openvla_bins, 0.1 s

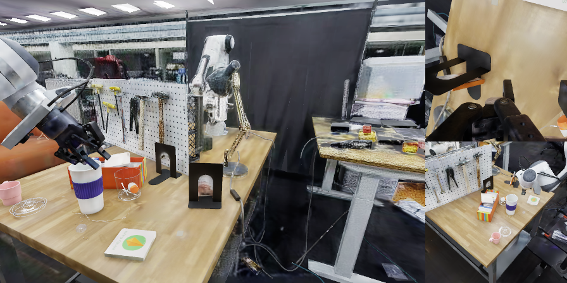R -310 53 579, 62 72 33, -78 60 18, 43. Camera 438, 3 -95 -30

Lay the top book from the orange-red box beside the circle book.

117 121 146 128 120 125 124
